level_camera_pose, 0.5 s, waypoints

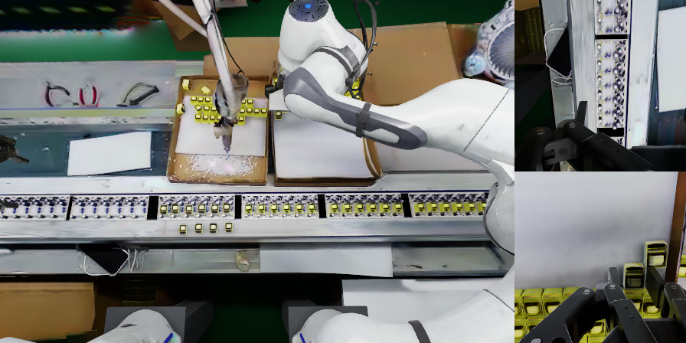R 83 732 420, 0 100 1, -100 0 3, 31. L -486 561 147, 0 100 0, 0 0 100, 88. Camera 762, 0 96 29, 100 1 0
R521683355500600501400500503031 L378640287500600500500500600088

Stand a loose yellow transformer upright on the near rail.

R520684356500600500400500502031
